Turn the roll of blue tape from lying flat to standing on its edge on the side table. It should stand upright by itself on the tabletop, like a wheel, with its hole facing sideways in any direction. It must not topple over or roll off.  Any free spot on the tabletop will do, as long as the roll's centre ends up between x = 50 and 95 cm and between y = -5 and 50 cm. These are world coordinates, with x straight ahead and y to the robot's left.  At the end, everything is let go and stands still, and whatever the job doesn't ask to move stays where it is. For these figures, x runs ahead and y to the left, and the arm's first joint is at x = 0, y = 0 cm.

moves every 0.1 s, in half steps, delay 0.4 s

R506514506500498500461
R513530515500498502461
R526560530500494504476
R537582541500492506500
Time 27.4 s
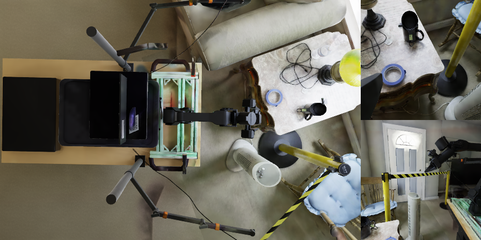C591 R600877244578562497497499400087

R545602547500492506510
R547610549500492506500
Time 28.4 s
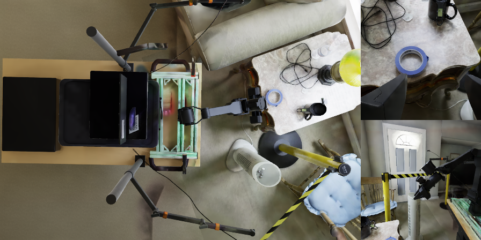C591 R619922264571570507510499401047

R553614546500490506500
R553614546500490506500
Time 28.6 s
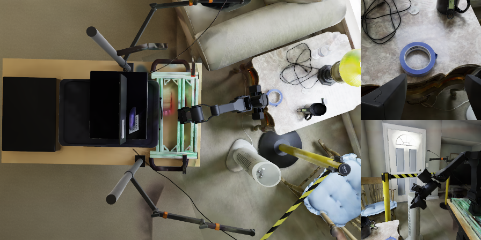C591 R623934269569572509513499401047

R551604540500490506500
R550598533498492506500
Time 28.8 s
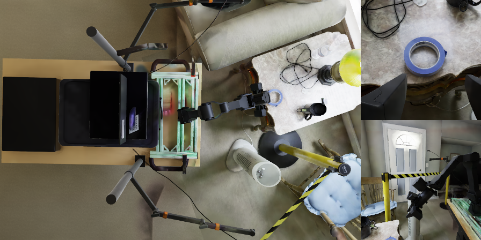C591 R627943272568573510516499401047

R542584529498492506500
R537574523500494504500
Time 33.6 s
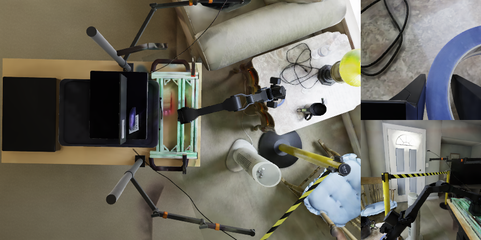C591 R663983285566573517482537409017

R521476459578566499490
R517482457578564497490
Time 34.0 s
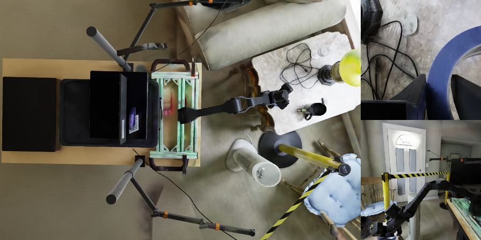C591 R669975279574566515446571456017

R500512466572552497490
R496516472564544498490
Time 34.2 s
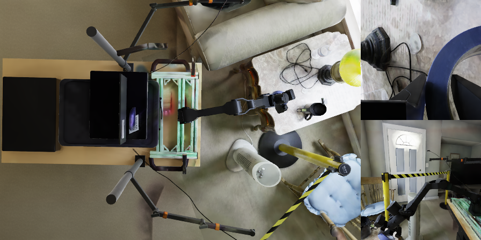C591 R671973274578561514440579490017

R497512482550532495490
R497514486542526497490
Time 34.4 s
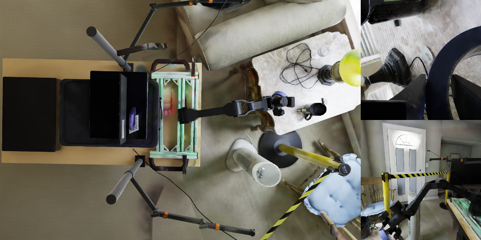C591 R672973271581558513441579516017

R499508492526516498490
R498504496518510497490
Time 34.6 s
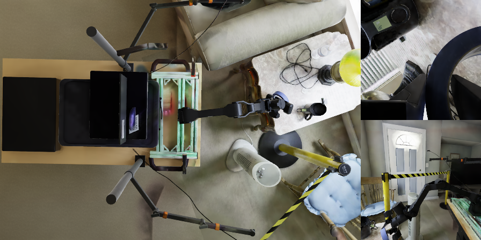C591 R671975268583554511447572545017

R500500500508504499490
hold
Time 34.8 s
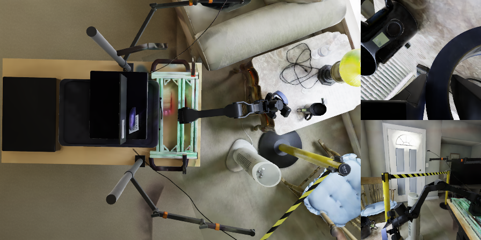C591 R671977266585551511455562565017

R502496502
R502494500
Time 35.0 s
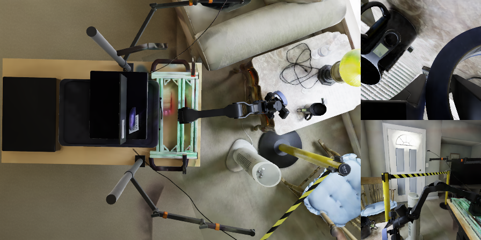C591 R670978265586550511458558570017

R502494500
R502496500
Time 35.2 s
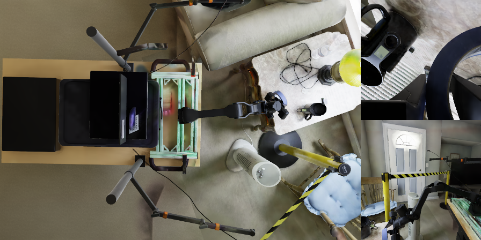C591 R670978265586550511458556571017

hold
hold
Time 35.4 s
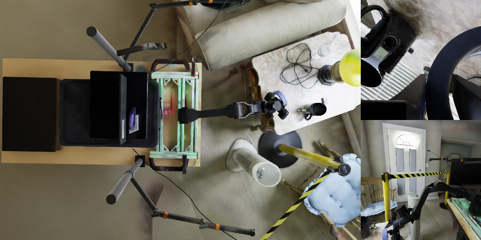C591 R670978265586550511458556571017

R500502502
R500506500
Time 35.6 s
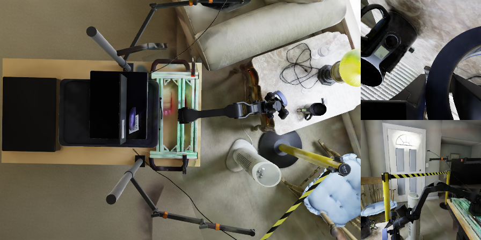C591 R670978265586550511458556571017

R502508500
R500512500
R500510498
R500512500
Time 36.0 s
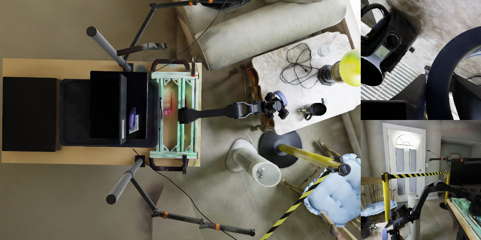C591 R671978265586550511459557571017

R500512498
R500510498
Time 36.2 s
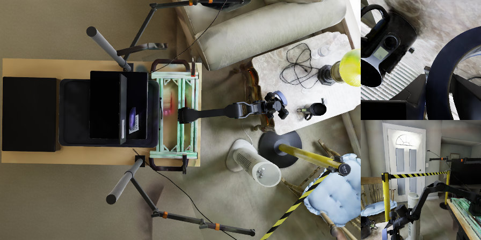C591 R671979265586550511459556571017

R498512498
R500510502
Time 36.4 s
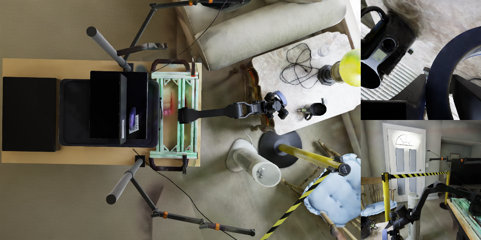C591 R671980265586550511459556571017

R500508500
hold
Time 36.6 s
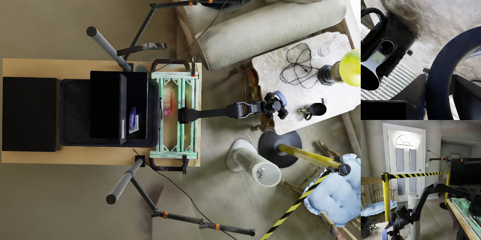C591 R671981265586550511459556571017

hold
hold
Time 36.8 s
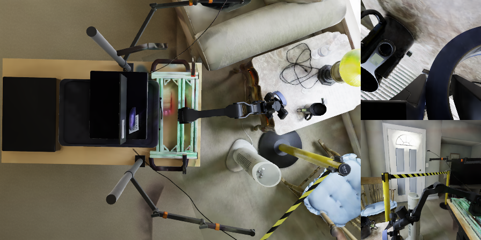C591 R671982265586550510459557571017

R500500500498500500529
R498502500500500500529
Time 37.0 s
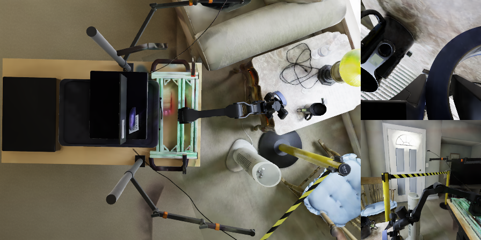C591 R671982265586549511459557571017

R498502500500500500526
R500500500500500500505
hold
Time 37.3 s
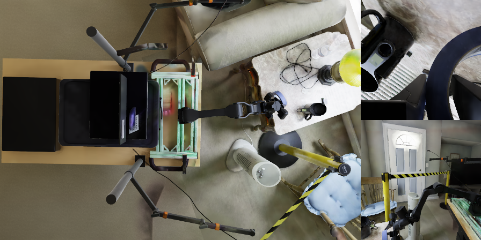C591 R671982265586549511459557571019

hold
hold
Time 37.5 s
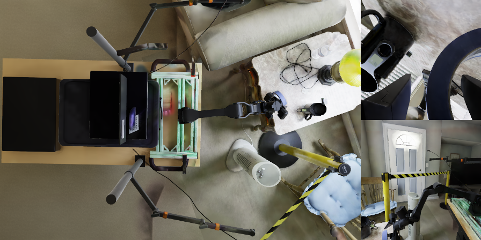C591 R671982265586549510459557571048

hold
R490498497
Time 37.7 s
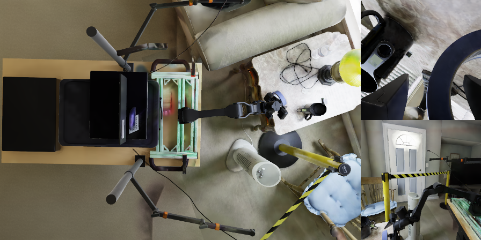C591 R671982265586549510459557571044

R482494493
R463488489
R447482482
R437470482
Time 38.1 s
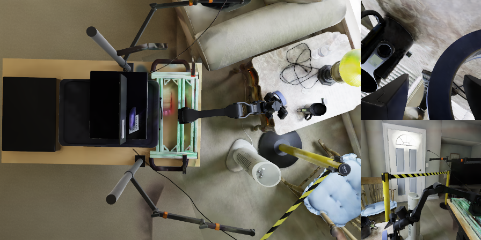C591 R670982265586550510459557571044

R433464481
R437460486
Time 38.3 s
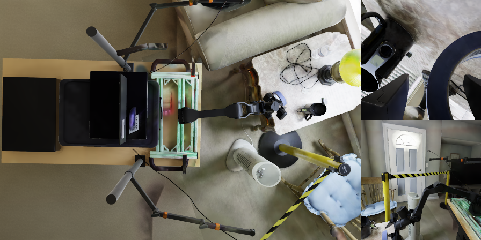C591 R668981264586550510459557571044

R443460488
R460470495
